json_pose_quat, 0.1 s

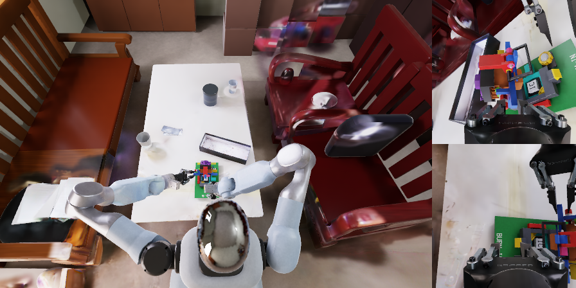R 377 47 127, 29 34 -90, 95 -1 30, 35. L 490 120 133, 48 -63 -61, -73 10 -68, 21. Camera -90 32 1383, 53 -3 -85, -3 -100 2
{"right": {"position": [0.377, 0.047, 0.127], "rotation": [0.014, -0.675, -0.702, -0.226], "gripper": 0.035}, "left": {"position": [0.490, 0.120, 0.133], "rotation": [0.026, -0.506, 0.740, -0.442], "gripper": 0.021}}

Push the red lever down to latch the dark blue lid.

{"right": {"rotation": [0.014, -0.675, -0.702, -0.227], "gripper": 0.036}, "left": {"position": [0.468, 0.120, 0.106], "rotation": [0.057, -0.461, 0.744, -0.480], "gripper": 0.020}}
